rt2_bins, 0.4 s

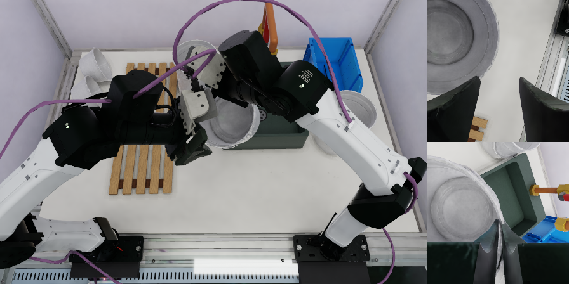R 289 -28 369, 65 45 -62, 76 -37 53, 2. L 145 25 367, 27 -82 -50, -96 -28 -5, 39. Camera -171 1 943, 48 1 -88, 0 -100 -1

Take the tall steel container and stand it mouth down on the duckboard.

0 151 142 100 154 172 132 255 153 114 108 145 136 130 142
